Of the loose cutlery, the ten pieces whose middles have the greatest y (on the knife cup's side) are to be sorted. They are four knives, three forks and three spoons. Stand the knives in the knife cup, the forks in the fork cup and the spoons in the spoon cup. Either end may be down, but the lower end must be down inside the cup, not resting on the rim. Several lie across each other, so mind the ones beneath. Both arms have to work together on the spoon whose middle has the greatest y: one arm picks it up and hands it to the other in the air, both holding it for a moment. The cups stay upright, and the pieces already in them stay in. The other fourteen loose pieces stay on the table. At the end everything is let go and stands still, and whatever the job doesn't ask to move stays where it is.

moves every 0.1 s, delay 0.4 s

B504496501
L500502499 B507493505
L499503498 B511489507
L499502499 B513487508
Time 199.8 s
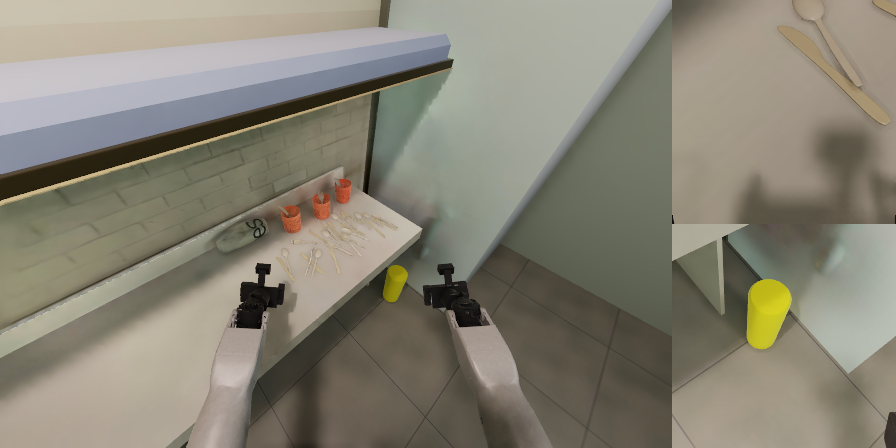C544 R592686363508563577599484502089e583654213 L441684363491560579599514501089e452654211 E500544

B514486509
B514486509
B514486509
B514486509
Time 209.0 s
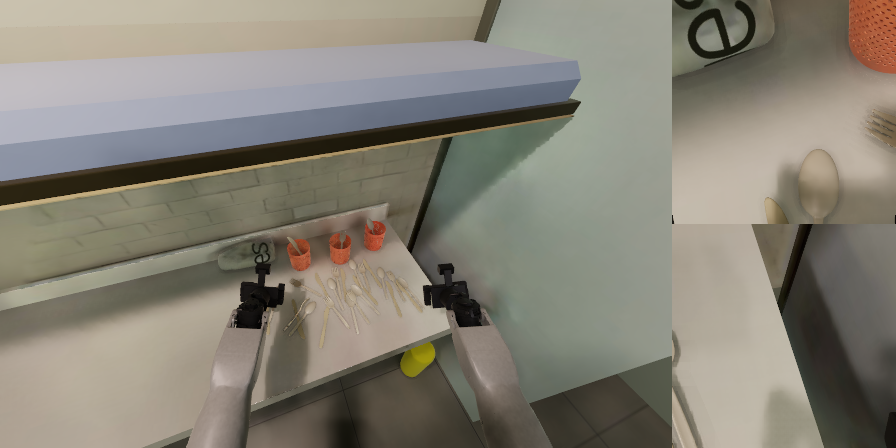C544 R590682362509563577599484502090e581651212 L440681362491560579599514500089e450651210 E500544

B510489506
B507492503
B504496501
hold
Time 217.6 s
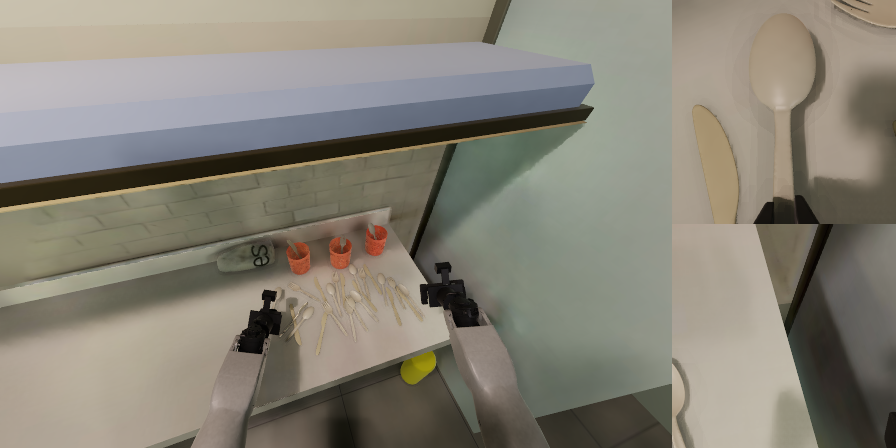C544 R586682359506561579599486504090e580654208 L445704347500565576599512489007e446653198 E500544

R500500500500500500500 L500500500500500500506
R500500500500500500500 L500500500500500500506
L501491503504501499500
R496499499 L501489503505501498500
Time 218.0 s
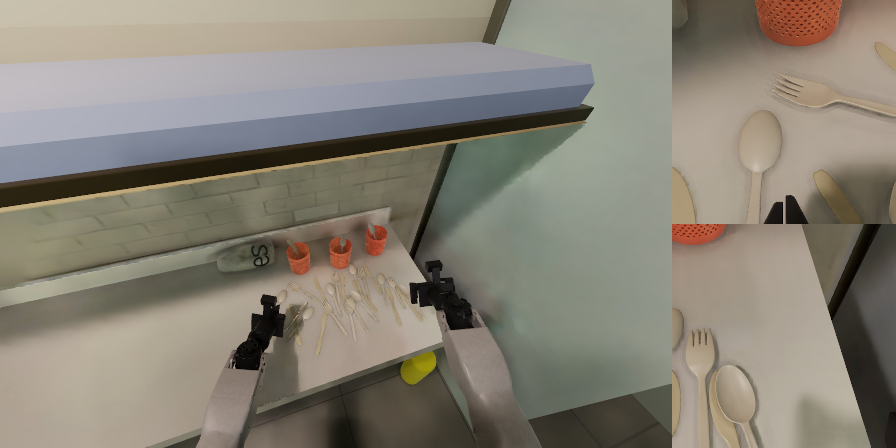C544 R574676358497560580599491510090e578654206 L453694345514544589598503483001e447652190 E500544

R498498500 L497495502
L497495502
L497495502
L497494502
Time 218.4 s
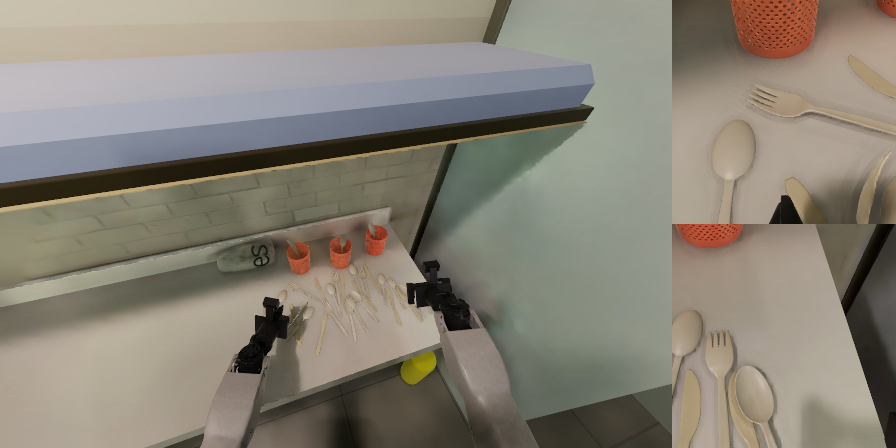C544 R572676357496560580599493510090e577654206 L455694345517543589598501481000e448652189 E500544

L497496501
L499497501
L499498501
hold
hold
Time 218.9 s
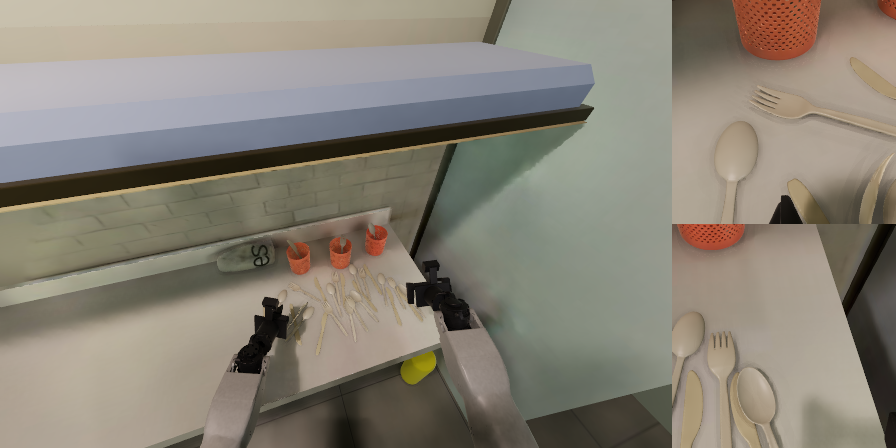C544 R572676357496559580599493510090e577654206 L455694345516542589598501482000e448652189 E500544

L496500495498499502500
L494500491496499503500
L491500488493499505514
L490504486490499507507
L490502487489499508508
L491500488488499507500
